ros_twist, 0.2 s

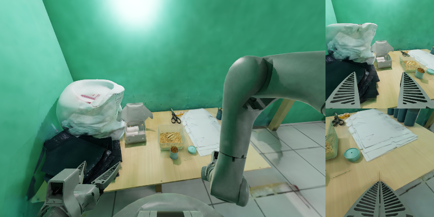R 453 -222 17, 61 -18 -78, -29 -96 0, 0. L 337 256 231, 93 -1 -37, -1 -100 0, 119. Base. Camera 37 27 678, 84 0 -54, 0 -100 0

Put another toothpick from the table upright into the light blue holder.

right_twist: {linear: {x: -0.003, y: 0.000, z: 0.003}, angular: {x: -0.01, y: 0.00, z: 0.01}}
right_gripper: {position: 0.000}
left_twist: {linear: {x: 0.000, y: 0.000, z: 0.000}, angular: {x: 0.00, y: 0.00, z: 0.00}}
left_gripper: {position: 0.119}
cmd_vel: {linear: {x: 0.000, y: 0.000}, angular: {z: 0.00}}
